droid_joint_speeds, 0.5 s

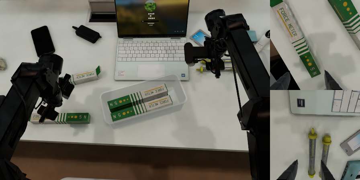R joints 14 141 142 -80 1 -79, 503 -196 87, 16 0 -99, 99 4 16, 37. L joints -1 92 77 -70 -8 -69, 306 321 121, 9 13 -99, 93 -37 4, 55. Camera 3 4 850, 45 9 -89, 5 -100 -7

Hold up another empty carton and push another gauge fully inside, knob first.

[0.00, 0.00, 0.00, 0.00, 0.00, 0.00, 0.57, 0.31, 0.08, -0.02, 0.04, 0.01, -0.15, 0.37]
